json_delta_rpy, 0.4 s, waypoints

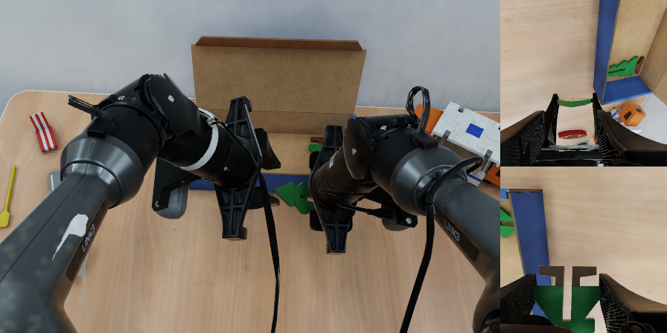R 300 -53 86, 26 14 -96, -96 -2 -26, 55. L 280 22 159, 25 -51 -82, 96 4 26, 45. Camera -30 23 655, 56 4 -83, 7 -100 0

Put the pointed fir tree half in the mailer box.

{"right": {"position": {"x": 25.3, "y": 8.0, "z": 32.9}, "rotation": {"roll": -7.0, "pitch": -8.6, "yaw": 14.0}, "grip": 0.15}, "left": {"position": {"x": 13.3, "y": 81.6, "z": -20.1}, "rotation": {"roll": 13.5, "pitch": -3.7, "yaw": -11.5}, "grip": 0.52}}
